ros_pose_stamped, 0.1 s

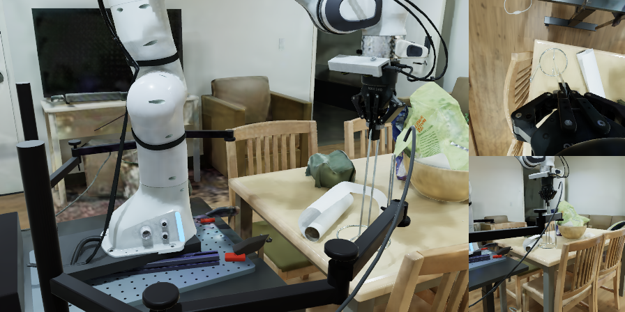R 433 -205 322, 0 0 -100, -11 99 0, 5. Camera -256 -889 571, 42 85 -31, 90 -44 0
pose: {position: {x: 0.4335, y: -0.2046, z: 0.3221}, orientation: {x: -0.053, y: 0.999, z: -0.002, w: 0.001}}
gripper: {position: 0.0046}

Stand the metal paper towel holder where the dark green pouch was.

pose: {position: {x: 0.4580, y: -0.1759, z: 0.3812}, orientation: {x: -0.060, y: 0.998, z: -0.002, w: 0.001}}
gripper: {position: 0.0000}
